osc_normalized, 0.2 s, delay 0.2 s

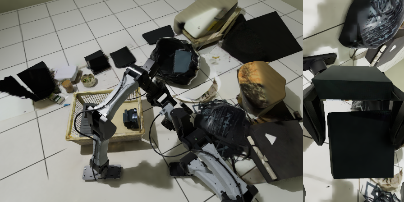R 229 -157 244, 85 10 -51, 41 -72 55, 96. L 272 -120 270, -19 -65 -74, 39 -74 55, 62. Camera -181 -49 972, 55 0 -84, -3 -100 -2

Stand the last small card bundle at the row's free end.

[0.020, -0.144, -0.040, 0.146, 0.212, -0.061, -0.99, 0.102, 0.197, 0.017, -0.006, -0.280, -0.202, 0.09]
